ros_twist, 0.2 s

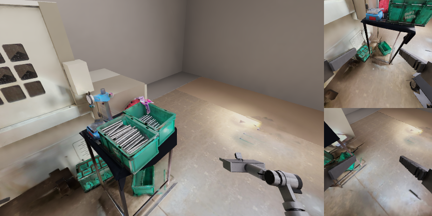R 665 -387 -30, 76 2 -65, 0 -100 -4, 92. L 411 617 102, 76 -37 -53, -43 -90 1, 92. Base. Head 0 32. Camera 135 -1 653, 85 0 -53, 0 -100 -1

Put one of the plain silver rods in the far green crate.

right_twist: {linear: {x: 0.000, y: 0.000, z: 0.000}, angular: {x: 0.00, y: 0.00, z: 0.00}}
right_gripper: {position: 0.092}
left_twist: {linear: {x: 0.000, y: 0.000, z: 0.000}, angular: {x: 0.00, y: 0.00, z: 0.00}}
left_gripper: {position: 0.092}
cmd_vel: {linear: {x: 0.050, y: 0.003}, angular: {z: -0.08}}
head: {pan: 0.00, tilt: 0.00}
